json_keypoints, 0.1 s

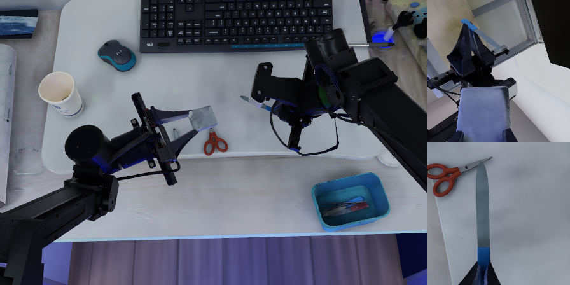R 405 -63 100, 25 53 -81, 96 -27 12, 7. L 359 86 156, 36 -93 5, 87 36 33, 29. Camera 2 1 864, 41 7 -91, -1 -100 -8
{"right": {"points": [374.1, -126.0, 197.4, 391.7, -59.2, 98.4, 417.4, -66.4, 101.8]}, "left": {"points": [315.7, 197.5, 149.9, 380.6, 94.7, 164.3, 338.2, 77.2, 148.4]}}

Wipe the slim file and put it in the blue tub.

{"right": {"points": [381.1, -144.6, 207.5, 397.0, -68.5, 115.6, 416.5, -70.2, 119.7]}, "left": {"points": [337.1, 171.1, 145.4, 380.2, 59.1, 155.2, 362.2, 53.3, 148.6]}}
